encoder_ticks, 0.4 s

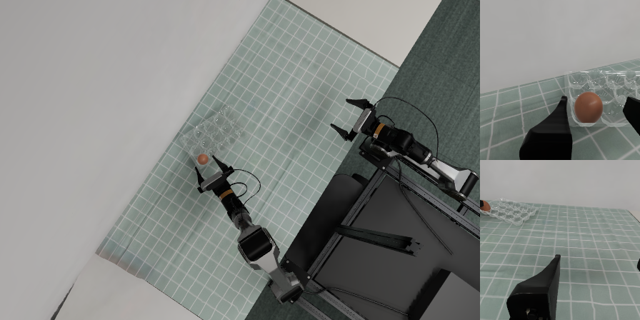R joints 4 -1 2 -2 25 -2, 171 -298 145, 92 0 -39, 4 -100 7, 100. L joints -19 124 -48 -1 -56 2, 469 112 68, 89 -36 -28, -38 -93 -1, 68. Camera 270 183 1491, 7 -11 -99, -82 -57 0
2088,2040,2071,2029,2332,2028,100,1831,3455,1501,2042,1410,2075,68

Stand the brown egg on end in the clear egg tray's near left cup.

2088,2040,2071,2029,2332,2028,100,1829,3325,1619,2038,1415,2075,68
